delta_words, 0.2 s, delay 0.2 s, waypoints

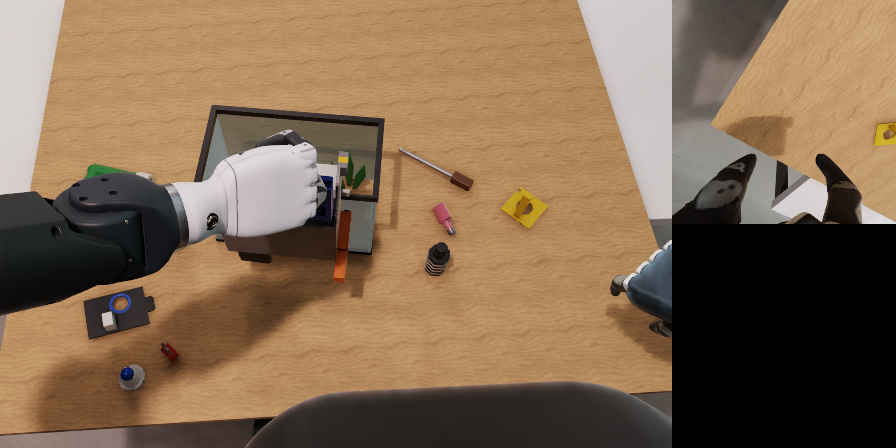R 349 693 241, 16 98 14, -64 0 76, 46, tips 11 88 175, 12 148 182, -3 97 122, -22 100 124, -41 101 123. L -43 564 348, 11 61 79, 99 -1 -13, 25, tips -10 97 175, -10 141 186, 4 98 123, 23 100 124, 41 103 123. Camera 886, 0 89 45, 100 0 0

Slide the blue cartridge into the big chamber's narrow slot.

R left 1 near 1 tipaway 0 open 5t500502500l500500500 L right 3 down 7 tipright 1 close 25i500500500l500500500
